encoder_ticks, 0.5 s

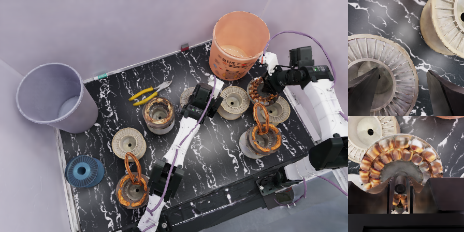R joints -15 98 91 -60 -26 -42, 377 -351 187, 45 32 -83, 55 -84 -2, 16. L joints -43 135 118 -31 7 6, 420 -114 92, 41 -56 -72, -80 -61 2, 72. Camera 122 145 1045, 29 -11 -95, -33 -94 0
1882,3160,3079,1363,1755,1573,16,1556,3586,3389,1696,2129,2121,72

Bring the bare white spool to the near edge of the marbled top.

1882,3160,3079,1363,1755,1573,0,1553,3591,3387,1689,2116,2122,65
